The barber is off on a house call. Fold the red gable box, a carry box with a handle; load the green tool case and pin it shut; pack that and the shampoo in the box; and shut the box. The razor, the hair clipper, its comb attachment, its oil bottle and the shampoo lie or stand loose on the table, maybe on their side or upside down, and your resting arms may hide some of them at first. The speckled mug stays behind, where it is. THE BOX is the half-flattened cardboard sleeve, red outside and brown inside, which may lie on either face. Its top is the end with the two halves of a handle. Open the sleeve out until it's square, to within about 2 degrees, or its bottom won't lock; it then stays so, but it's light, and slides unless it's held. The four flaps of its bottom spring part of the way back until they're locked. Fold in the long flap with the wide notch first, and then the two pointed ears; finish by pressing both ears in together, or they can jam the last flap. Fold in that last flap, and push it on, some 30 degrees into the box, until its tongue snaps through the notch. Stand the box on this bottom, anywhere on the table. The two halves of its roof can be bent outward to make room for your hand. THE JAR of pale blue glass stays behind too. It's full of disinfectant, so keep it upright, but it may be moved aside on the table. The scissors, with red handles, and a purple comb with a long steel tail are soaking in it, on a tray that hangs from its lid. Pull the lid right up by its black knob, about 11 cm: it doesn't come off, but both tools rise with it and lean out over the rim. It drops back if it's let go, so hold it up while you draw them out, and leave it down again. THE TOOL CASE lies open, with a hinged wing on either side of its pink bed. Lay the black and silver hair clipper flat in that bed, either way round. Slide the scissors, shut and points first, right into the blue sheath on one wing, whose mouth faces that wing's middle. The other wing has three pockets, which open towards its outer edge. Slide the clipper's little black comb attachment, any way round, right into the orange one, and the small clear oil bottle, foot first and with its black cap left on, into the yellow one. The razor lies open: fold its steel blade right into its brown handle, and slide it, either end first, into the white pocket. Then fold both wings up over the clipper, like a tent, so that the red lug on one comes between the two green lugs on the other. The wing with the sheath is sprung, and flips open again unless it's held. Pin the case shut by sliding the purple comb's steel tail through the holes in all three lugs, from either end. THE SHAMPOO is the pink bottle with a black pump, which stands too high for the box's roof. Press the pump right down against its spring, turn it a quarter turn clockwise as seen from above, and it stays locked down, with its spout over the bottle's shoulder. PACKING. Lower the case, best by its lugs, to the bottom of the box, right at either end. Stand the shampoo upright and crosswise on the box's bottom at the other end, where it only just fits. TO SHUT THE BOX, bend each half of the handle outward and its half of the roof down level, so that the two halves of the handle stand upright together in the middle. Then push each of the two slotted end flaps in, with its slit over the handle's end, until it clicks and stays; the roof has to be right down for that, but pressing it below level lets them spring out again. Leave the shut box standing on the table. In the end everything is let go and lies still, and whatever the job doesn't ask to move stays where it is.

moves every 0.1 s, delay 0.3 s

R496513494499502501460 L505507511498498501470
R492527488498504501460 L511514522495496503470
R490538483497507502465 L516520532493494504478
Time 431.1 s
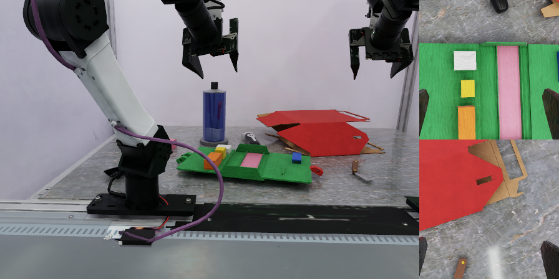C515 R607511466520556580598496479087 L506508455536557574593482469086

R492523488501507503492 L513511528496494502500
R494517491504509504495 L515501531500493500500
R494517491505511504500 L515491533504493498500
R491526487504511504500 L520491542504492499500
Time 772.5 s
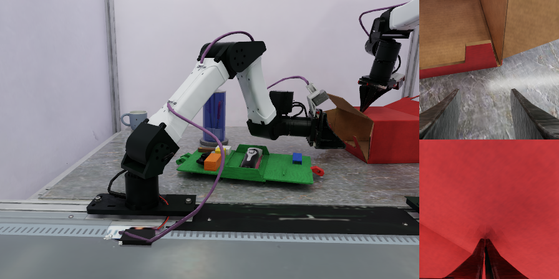C515 R615540488491598517560519423000 L596554465599501484484503401037

R524511505500502490500 L499510501497499502500
R524511505500502490500 L499509501497499502500
R524511505500502490500 L499509501498499502500
R524511505500502490500 L499509501498500502500
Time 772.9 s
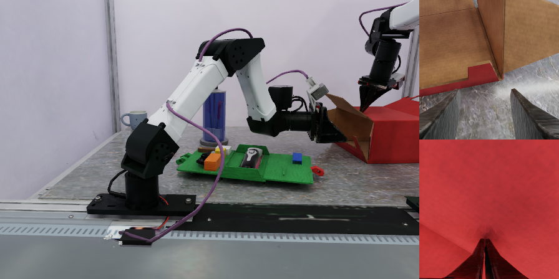C515 R615540488491598517560519423000 L596553466599500483483505401037

R524511505500502490500 L500509500498500502500
R524511505500502490500 L500509500
R524511505500502490500 L500508500
R524511505500502490500 L500508499
R524511505500502490500 L500507499
R524511505500502490500 L500506500
R524511505500502490500 L501503500
R524511505500502490500
R524511505500502490500 L501498500
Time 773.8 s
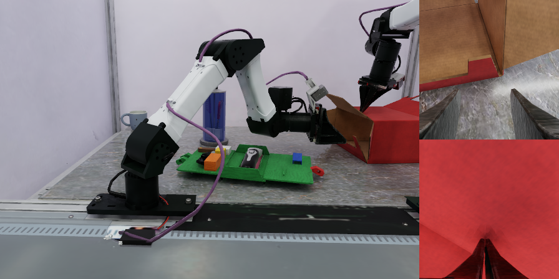C515 R615540488491598517560519423000 L596555465599501483483503401037

R524511505500502490500 L501497501
R524511505500502490500 L501497501
R524511505500502490500 L501496500
R524511505500502490500 L504497500500495500463
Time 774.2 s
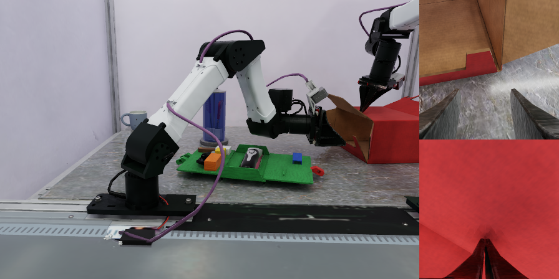C515 R615540488491598517560519423000 L596556465599502483483502401037

R524511505500502490500 L507498500500490500463
R524511505500502490500 L510499501499486500476
R524511505500502490500 L511499499499484500500
R524511505500502490500 L513494498500483499500
R524511505500502490500 L512490500501482499500
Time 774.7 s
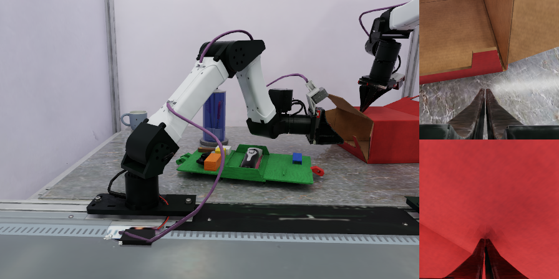C515 R615540488491598517560519423000 L596557467599503490490501401000

R524511505500502490500 L508485502501485497500
R524511505500502490500 L504480504502490496500
R524511505500502490500 L506476505503494495500
R524511505500502490500 L509474505503496495500
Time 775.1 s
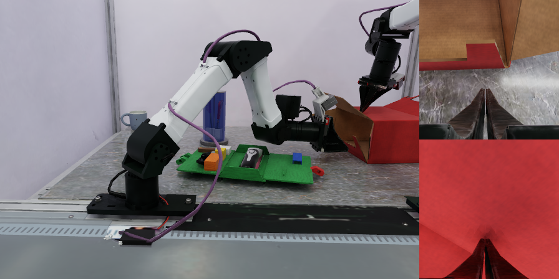C515 R615540488491598517560519423000 L599562465600508503503499400000

R524511505500502490500 L513474503504497495500
R524511505500502490500 L516473502503498495500
R524511505500502490500 L519474501503499495500
R524511505500502490500 L519478501503500495500
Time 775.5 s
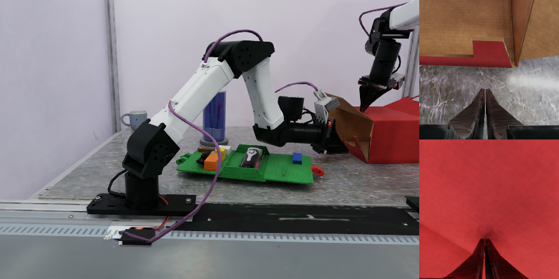C515 R615540488491598517560519423000 L600563466599508508508499400000

R524511505500502490500 L518483501502500497500
R524511505500502490500 L518489501
R524511505500502490500 L517495500
R524511504500502490500 L518495499
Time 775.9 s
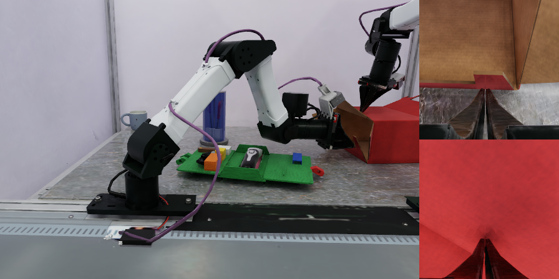C515 R615540488491598517560519423000 L604557467600504508508502400000

R524511505500502490500 L519494498
R524511505500502490500 L519493498
R524511505500502490500 L516493498
R524511505500502490500 L511494497
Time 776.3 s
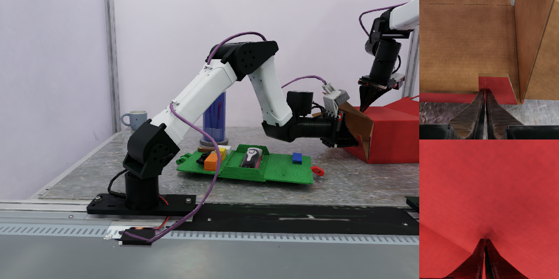C515 R615540488491598517560519423000 L607558467600505508508501400000

R524511505500502490500 L497494496
R524511505500502490500 L486493495
R524511504500502490500 L475492492500499498500
R524511504500502490500 L468488491500498498500
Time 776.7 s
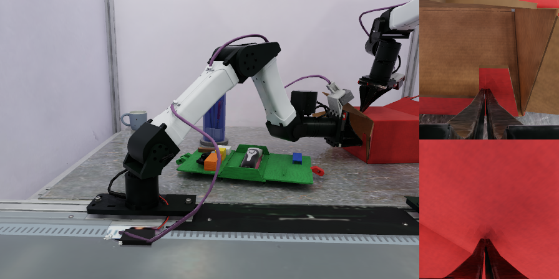C515 R615540488491598517560519423000 L609557467600505508508501400000

R524511504500502490500 L469472490502495496500
R524511505500502490500 L473455490505492493500
R524511504500502490500 L477446487507490492500
R524511504500502490500 L479447486507488492500
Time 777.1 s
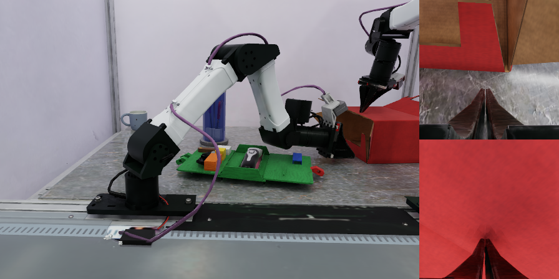C515 R615540488491598517560519423000 L600567463599513509509496401000

R524511504500502490500 L485453481506486493500
R524511505500502490500 L490460475505485495500
R524511505500502490500 L500465471504485495500
R524511505500502490500 L506467472504485495500
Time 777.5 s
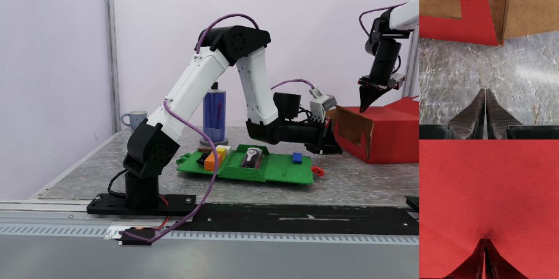C515 R615540488491598517560519423000 L592561460598513517518498402000

R524511505500502490500 L510467475503485495500
R524511505500502490500 L509470476502484496500
R524511505500502490500 L509471477501484496500
R524511505500502490500 L509474478501484497500
